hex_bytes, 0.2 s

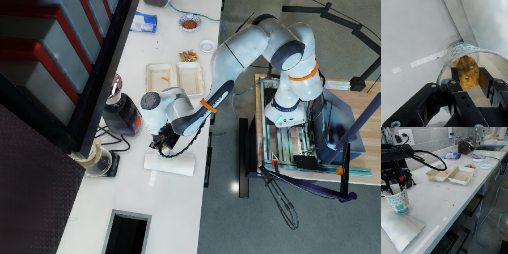R -137 1019 437, 0 100 -1, -47 0 -88, 32. Camera 1114, -1 89 45, 100 1 0

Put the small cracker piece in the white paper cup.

800800800800800800A25
